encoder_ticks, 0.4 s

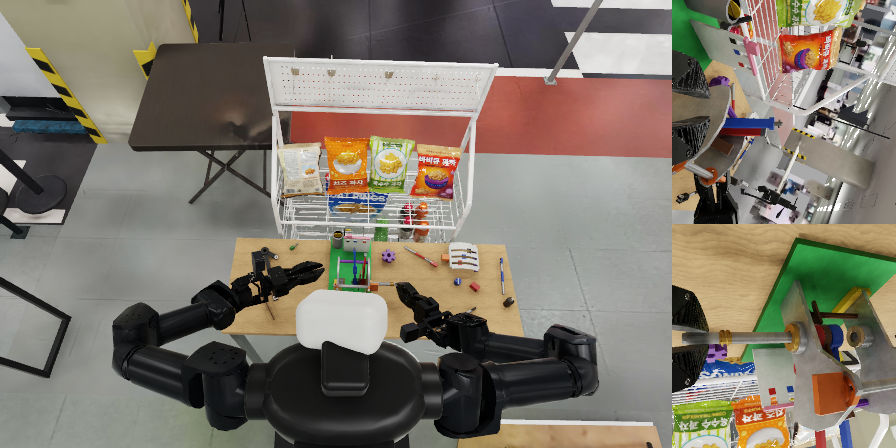R joints 135 -100 -77 -126 10 22 -26, 387 -204 76, 77 47 -43, 50 -3 87, 11. L joints -49 67 -95 -107 76 -19 -24, 411 61 170, 38 -91 -15, -84 -41 35, 21. Camera -112 20 1347, 50 -1 -86, 0 -100 1
3582,907,1170,616,2161,2296,1755,11,1486,2806,972,835,2907,1829,1780,21

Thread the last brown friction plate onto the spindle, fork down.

3582,907,1170,616,2161,2296,1755,0,1579,2872,927,707,2816,1738,2058,22
